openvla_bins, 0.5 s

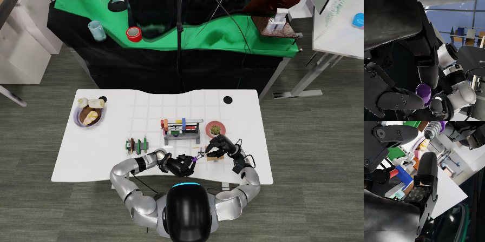R 116 146 880, -90 41 16, -43 -72 -54, 21, tips -8 72 127, 1 103 125, -44 50 62. L 52 180 883, 81 -36 46, -50 -84 23, 16, tips -14 -76 124, -12 -101 124, -52 -47 58. Camera 1077, -2 -42 -91

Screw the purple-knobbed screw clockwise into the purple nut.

136 121 132 116 139 133 68 128 128 128 128 128 128 128 128 128 125 124 139 124 119 113 0 128 128 128 128 128 128 128 128 128
